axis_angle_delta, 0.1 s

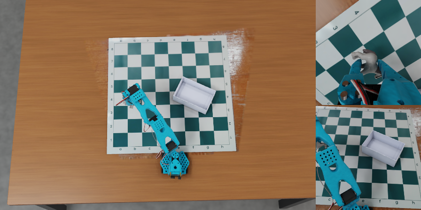R 216 175 74, 13 8 -99, 85 -51 7, 26. Camera -345 58 1629, 33 1 -94, 2 -100 0

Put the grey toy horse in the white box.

position: 0.6 -3.1 0.7; rotation: 0.03 0.04 -1.00 4.8; gripper: 0.0
